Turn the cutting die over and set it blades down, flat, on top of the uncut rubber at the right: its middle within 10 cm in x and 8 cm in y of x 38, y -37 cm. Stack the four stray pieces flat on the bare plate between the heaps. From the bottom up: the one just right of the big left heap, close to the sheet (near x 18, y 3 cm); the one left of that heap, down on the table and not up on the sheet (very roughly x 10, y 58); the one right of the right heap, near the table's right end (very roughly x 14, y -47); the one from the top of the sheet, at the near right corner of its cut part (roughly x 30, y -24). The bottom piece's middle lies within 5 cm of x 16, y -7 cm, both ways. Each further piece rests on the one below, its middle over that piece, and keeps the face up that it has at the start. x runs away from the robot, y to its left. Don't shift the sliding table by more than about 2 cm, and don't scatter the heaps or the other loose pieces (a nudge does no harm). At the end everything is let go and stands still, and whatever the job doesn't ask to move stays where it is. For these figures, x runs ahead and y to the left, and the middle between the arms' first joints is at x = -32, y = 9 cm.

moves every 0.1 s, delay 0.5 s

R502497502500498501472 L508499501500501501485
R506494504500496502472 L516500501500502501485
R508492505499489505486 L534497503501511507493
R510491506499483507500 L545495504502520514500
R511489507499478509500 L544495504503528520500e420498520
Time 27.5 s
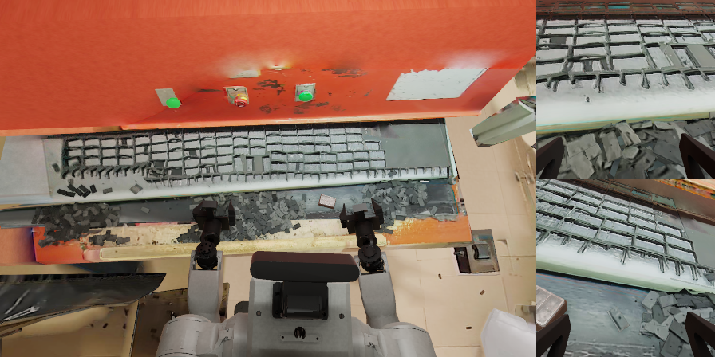C567 R575800350500537593596474511089e586802194 L456803353506539592600497495089e455803196

R511491507498475511500 L537495505503532524500e404494532
R512490507498473512500 L539497504504538527500e393488546
R512490508498473512500 L546497503504545530500e384481562
R513490509498474511500 L549497503505550534500e379474579
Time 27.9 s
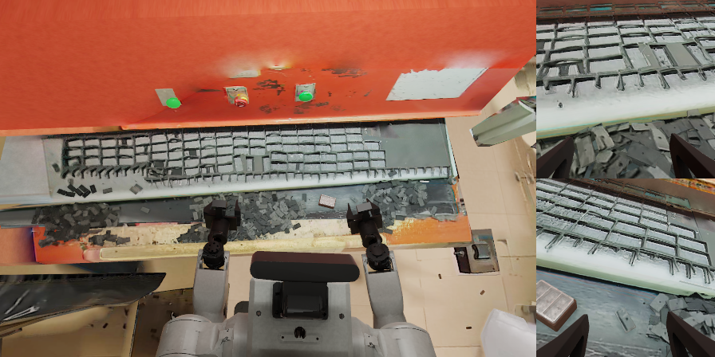C567 R575799350485538591596482523061e591801195 L466802353512539591599502486073e452804197

R513489509498474512500 L551499503505554539500e377466597
R514488510499474512500 L554499503506559542500e380458615
R515488511499475512500 L549500502506557542500e393456616
R510492510499486506500 L540502502506552540500e407455612
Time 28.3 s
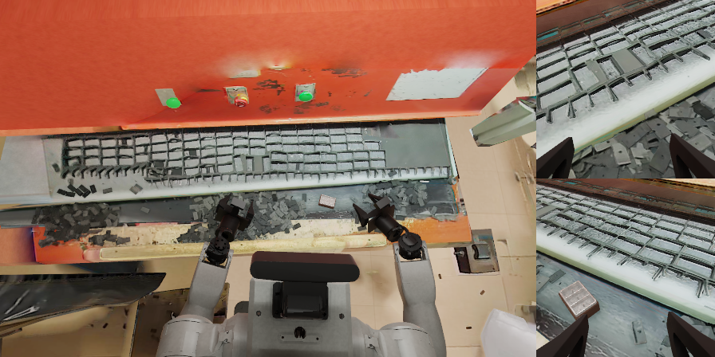C567 R577796351445534577582502558061e611797203 L478799354530539587590520460073e432803205

R511491510500486506500 L532504502506548539500e422455607
R504493502500488506500 L526505502505545537500e436456601
R508496509499488506500 L523506502505542535500e449459596
R507491506500489505500 L520505503505540534500e460461592
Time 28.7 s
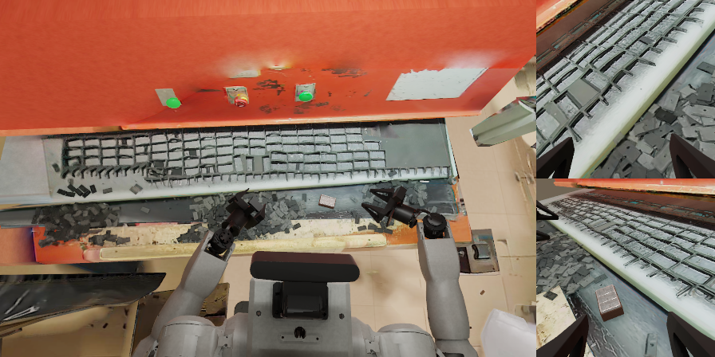C567 R580792351414520547550518585061e626793217 L491797354550542576567537435073e413800220

R509491510500488505500 L519504505505539533500e470464590
R507491506500492504500 L517503506505537532500e479467586
R509492509500491505500 L519502507506537531500e488470585
R506493504500492504500e513487519 L518501508506535530500e495472582
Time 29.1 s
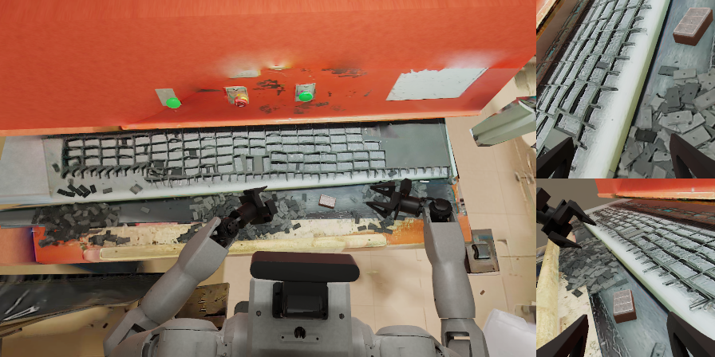C567 R582791352405511528530523593061e631791229 L502796353563550560534552421073e400795240

R507494510500496501500e517484516 L520500508506536529500e503474582
R508491505 L519499509506534528500e508476578
R510491506501498500500 L521498510506536528500e515478579
R506494504 L520497511506533526500e519480573
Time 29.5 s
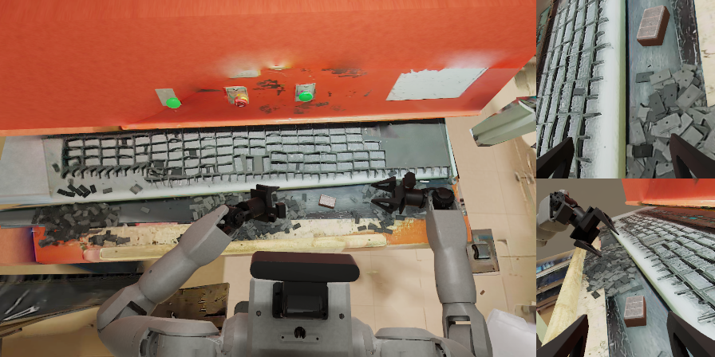C567 R584788353401503512512526596061e633789239 L509797352567560544502558419073e395790257

R503497503e513487504 L524496510506534526500e527480575
R501499501e516485501 L522495510506531524500e527482567
R504499501 L525494511506533524500e534481569
R505495503 L522493511505527521500e531483559
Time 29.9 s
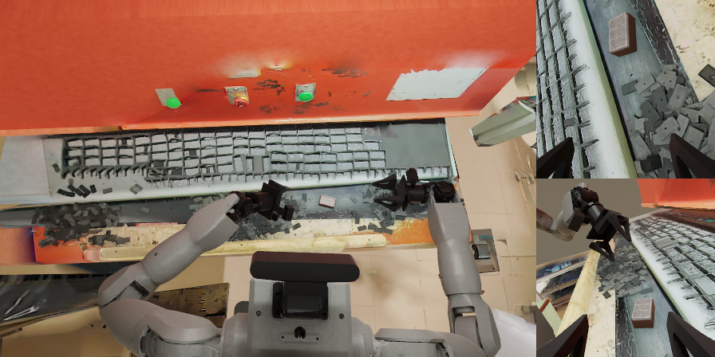C567 R586787354400501504504527596061e638785244 L515797352565570529470559425073e396786273

R503497502 L528492511506532523500e541478566
R500499501e511489501 L534491511506537525500e549471572
Re513487501 L539490512506541527500e557462577
R503500500 L543490512507545530500e565453581
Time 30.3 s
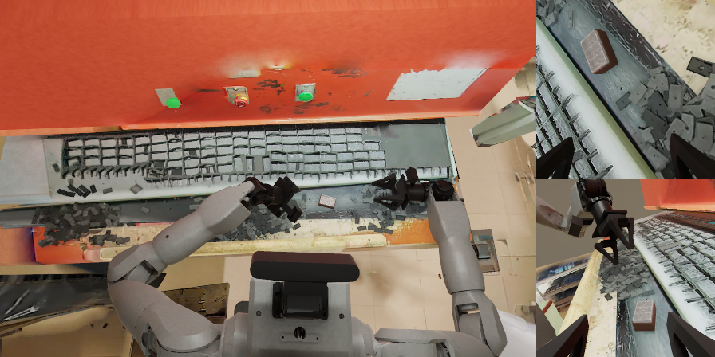C567 R585787354400499503502528596061e640783245 L521797352556581515440553440073e402782289

R503496502 L552491513507548532500e577445583
L560492515508551534500e591438582
R498502499e510489501 L559503516508544530500e587442570
R499502499e511488501 L557514516507538525500e581447558
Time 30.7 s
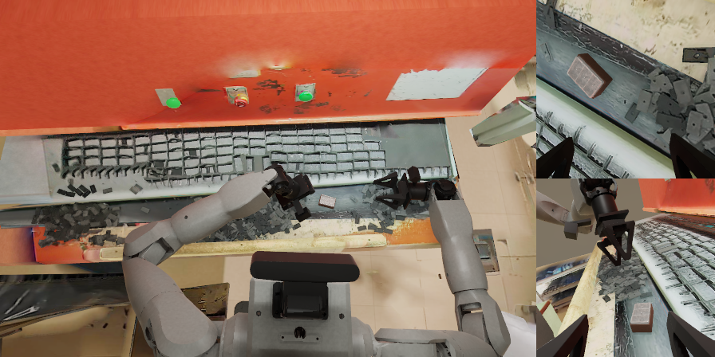C567 R586787355400499503503527596061e642781245 L529797352540591503414539466073e413776306

R503500500 L544519514506527519500e561454544
R502497502 L528520512505517513500e540462531
L514511510504509507500e521476518
R499502499 L502500510502502502500
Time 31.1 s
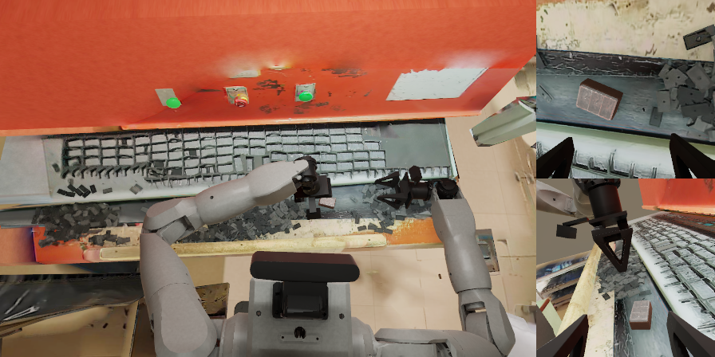C567 R586786355400500504503526596061e644779245 L540797352520598496402520500073e428767321

L496498508
L495503504
L496503502
L496503501
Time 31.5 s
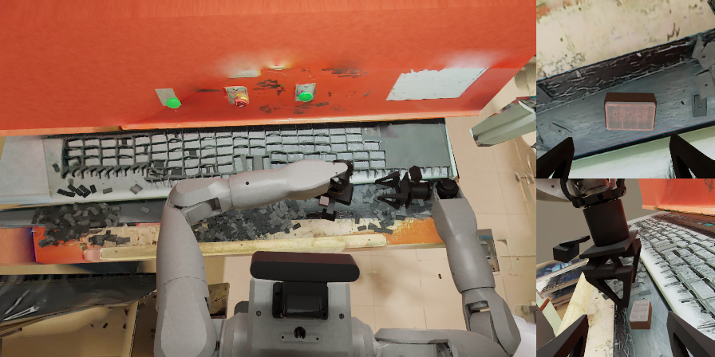C567 R587785355400500504504526596061e646776246 L553804353501600499404502528073e445755333

L497503501
L498502501
hold
hold
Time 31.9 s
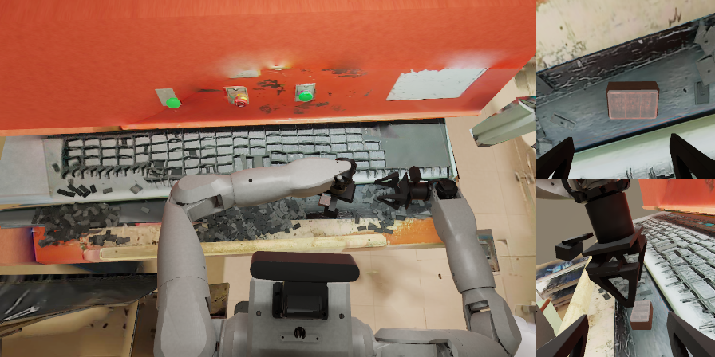C567 R587786355400500503503526596061e646776246 L554802355501600500404501529073e447753335

hold
L498508499
L495515499
L494526498e494493502
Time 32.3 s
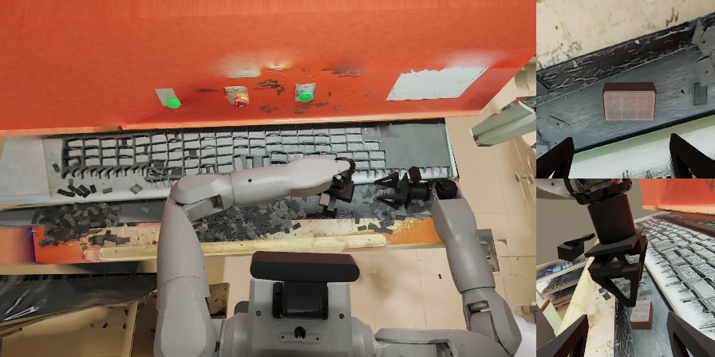C567 R587786355400500503503526596061e646776245 L553803356501600500404501529073e447753335

L494532498500499501500e495493502
L495523503
L502512506
L503512502
L502511500
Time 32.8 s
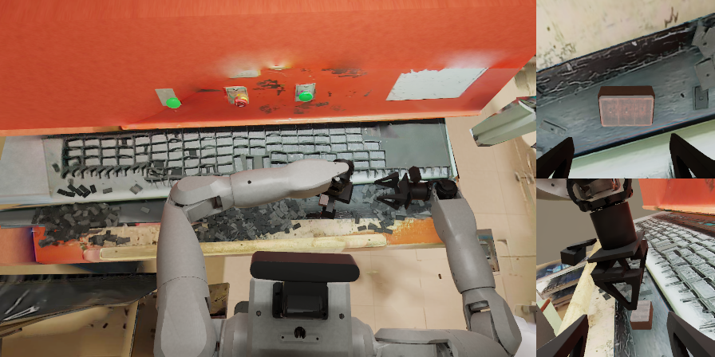C567 R587786355400500503503527596061e646776245 L552808355501600500404501529073e446754334

L502507497
L502502498
L502499500
L502498500
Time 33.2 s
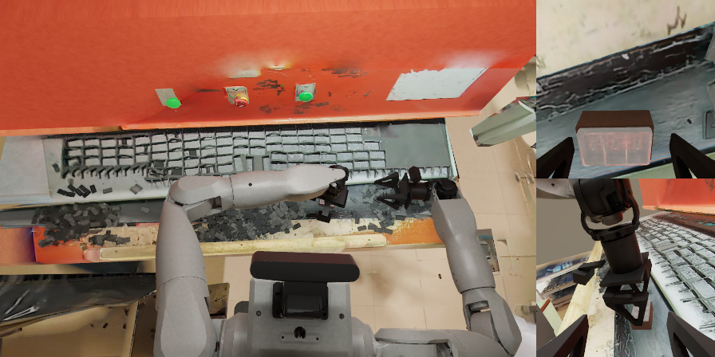C567 R587786355400500503503527596061e646776245 L550817356499600501404499528073e445754334

L502498500
L502499500
hold
hold
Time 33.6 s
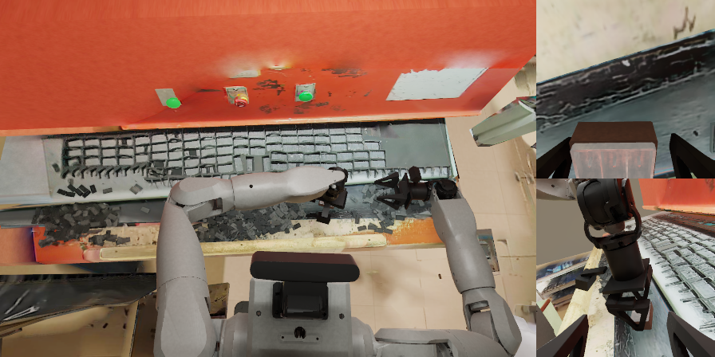C567 R587786355400500503503527596061e646776245 L550820355499600500404499528073e445755334

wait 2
L500500500500500500460
L500500500500500500460
L500500500500500500460
L499500501500500500460
L499500501500500500460
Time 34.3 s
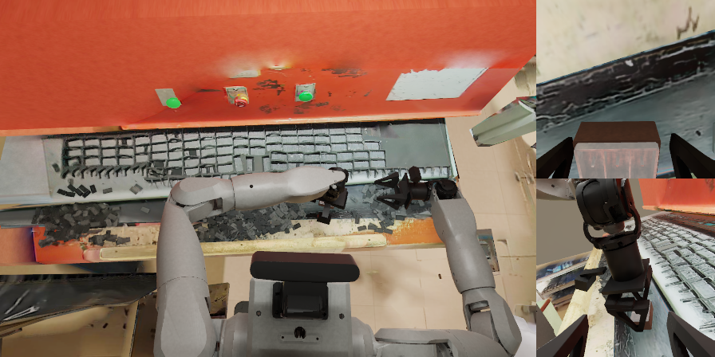C567 R587786355400500503503527596061e646776245 L551820355500600500404499528073e445755334

L500500500500500500460
L500491499
L500483499
L501468499498498491490
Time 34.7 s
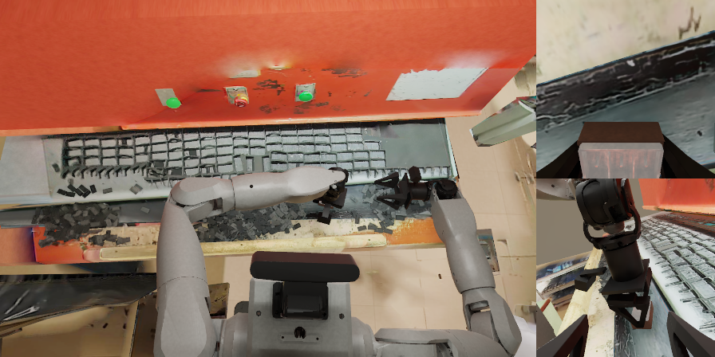C567 R587786355400500503503527596061e646776245 L551820355500600500404500528054e445755334

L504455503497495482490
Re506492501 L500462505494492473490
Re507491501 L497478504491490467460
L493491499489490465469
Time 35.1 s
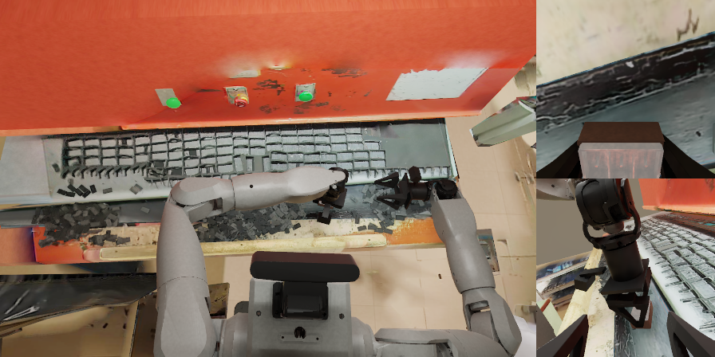C567 R587786355400500503503527596061e646776246 L551819354499600500404499529054e444755334

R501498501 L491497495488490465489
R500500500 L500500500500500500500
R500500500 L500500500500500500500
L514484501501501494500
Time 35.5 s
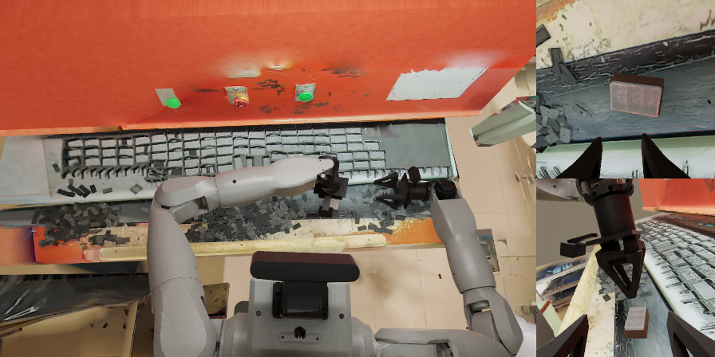C567 R586786355400499503503527596061e647775246 L556801355531595494408532521020e434754332

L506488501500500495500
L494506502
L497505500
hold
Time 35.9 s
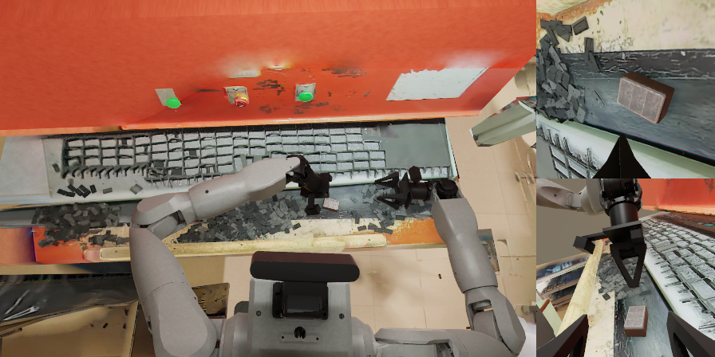C567 R587786355400500504503526596061e648774246 L552802355557581488419558507000e419762322

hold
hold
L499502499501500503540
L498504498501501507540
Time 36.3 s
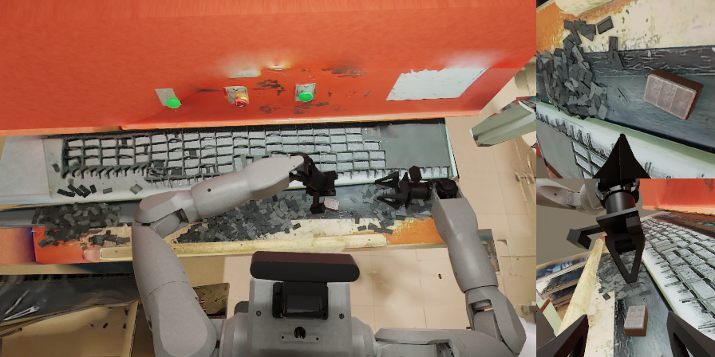C567 R587786355400500504503526596061e648774246 L556797356561578489422562509000e421761323

L499506497504504516540
L502502498506506523540
L505497500508507528532
L506497499508508530517
L507498499507507526500
L507499498506506522500
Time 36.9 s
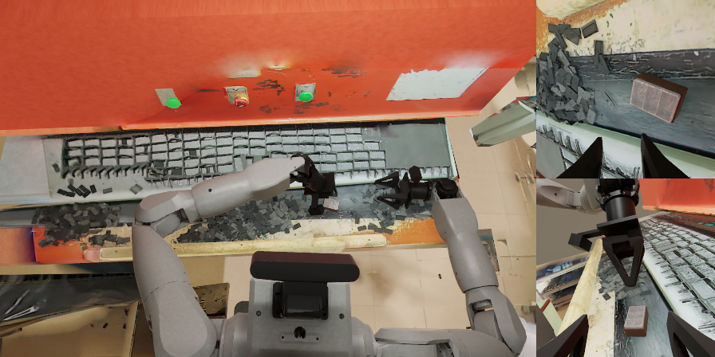C567 R587786355400500503503526596061e648774246 L553801355553584488417554511036e423760324

L504504497504503512500
L502508496502501503500e506486507
L498507498e498488505
L496500503
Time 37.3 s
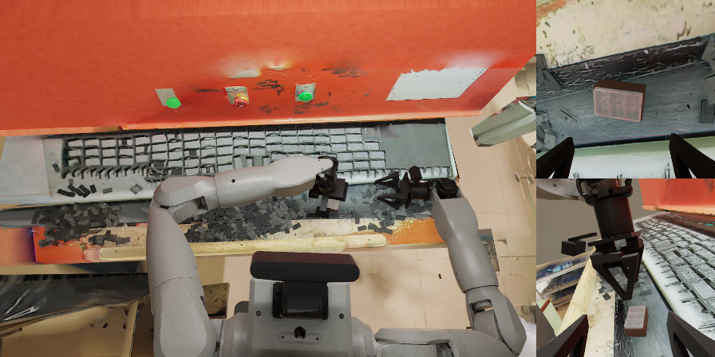C567 R587786355400500503503526596061e648774246 L551803354514599496404514523073e437752334

L501494505
L501496502
hold
hold
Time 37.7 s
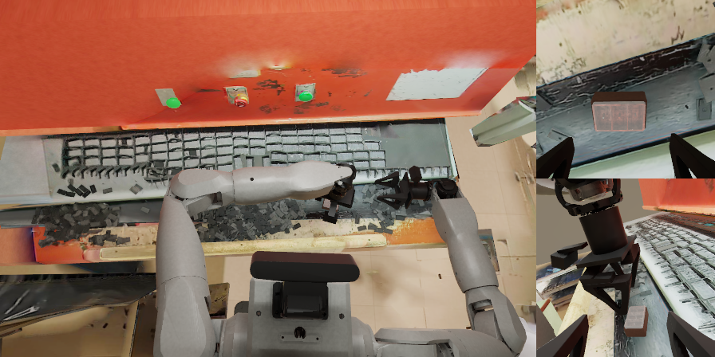C567 R587786355400500503503526596061e648774246 L553807351499600499404499528073e446747337

L502505500
L504512500
L505520499499499500500
L505525497
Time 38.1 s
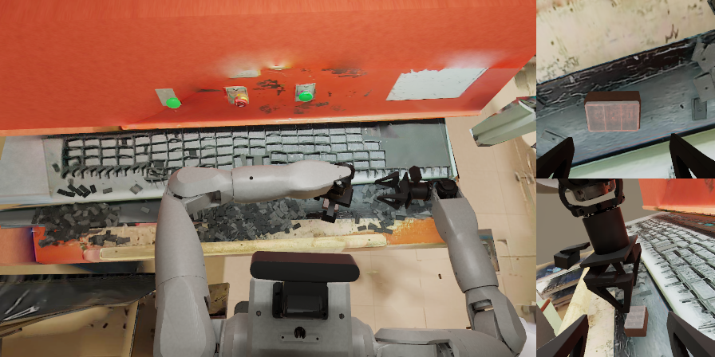C567 R587786355400500503503526596061e648774246 L552806353499600500404499528073e446745338

L502525496
L501520497
L501514498
L501510499
